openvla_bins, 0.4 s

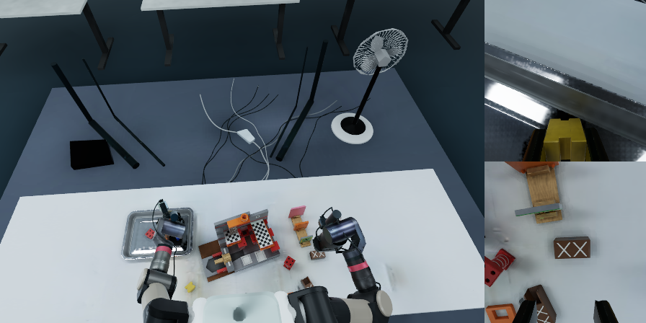R 361 379 1267, -3 52 85, 100 -5 7, 48. L -385 301 1501, -27 2 96, 89 -38 25, 32. Camera 1426, -2 -57 -82

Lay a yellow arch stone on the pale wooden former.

128 128 128 128 128 128 255 128 123 122 128 128 128 0
